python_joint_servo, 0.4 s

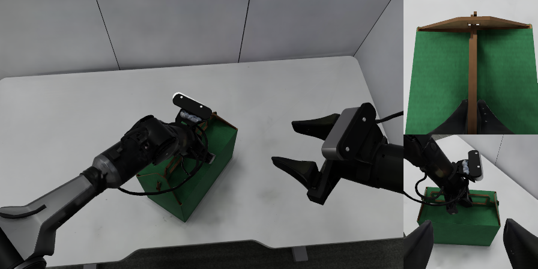R joints 2 55 -73 43 72 -53, 208 -160 407, 53 68 -50, 81 -58 6, 60. L joints -44 103 -85 7 47 -11, 326 -12 189, 39 -30 -87, -62 -79 0, 5. Camera 12 -15 845, 45 -2 -89, -5 -100 0
right.servo_j([0.042, 0.961, -1.272, 0.757, 1.256, -0.922])
right.gripper.move(0.060)
left.servo_j([-0.761, 1.794, -1.477, 0.121, 0.826, -0.198])
left.gripper.move(0.005)

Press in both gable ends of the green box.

right.servo_j([0.042, 0.962, -1.272, 0.757, 1.255, -0.922])
left.servo_j([-0.766, 1.789, -1.474, 0.133, 0.824, -0.217])
left.gripper.move(0.026)
